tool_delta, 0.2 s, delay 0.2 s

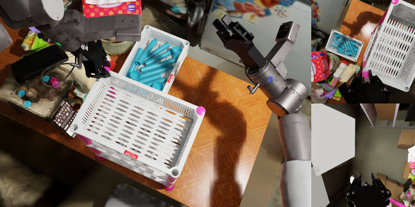R 153 578 404, -69 -49 54, -33 87 37, 29. L -119 642 318, 31 95 0, 1 0 -100, 19. Camera 1018, 0 94 34, 100 0 0

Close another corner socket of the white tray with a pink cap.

R500500500500500500501 L499501502501515500481
